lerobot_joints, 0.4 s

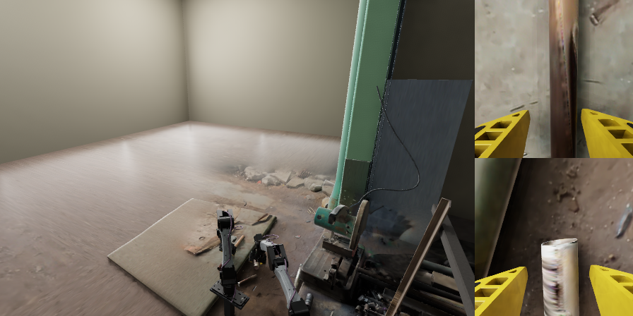R joints 49 169 141 -37 -3 20, 407 273 30, 24 36 -90, 51 -84 -20, 61. L joints 43 121 62 -13 12 31, 321 448 80, 36 4 -93, 17 -98 2, 51. Camera -830 -450 1262, 77 55 -31, 58 -81 0
{"right_j1.pos": 48.6, "right_j2.pos": 168.9, "right_j3.pos": 140.9, "right_j4.pos": -36.9, "right_j5.pos": -3.5, "right_j6.pos": 20.0, "right_grip.pos": 64, "left_j1.pos": 42.6, "left_j2.pos": 121.2, "left_j3.pos": 62.1, "left_j4.pos": -13.4, "left_j5.pos": 12.1, "left_j6.pos": 30.7, "left_grip.pos": 54}

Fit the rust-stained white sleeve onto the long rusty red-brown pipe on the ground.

{"right_j1.pos": 48.7, "right_j2.pos": 169.7, "right_j3.pos": 140.8, "right_j4.pos": -35.9, "right_j5.pos": -3.4, "right_j6.pos": 20.1, "right_grip.pos": 64, "left_j1.pos": 41.7, "left_j2.pos": 122.0, "left_j3.pos": 61.1, "left_j4.pos": -10.9, "left_j5.pos": 11.9, "left_j6.pos": 30.2, "left_grip.pos": 54}
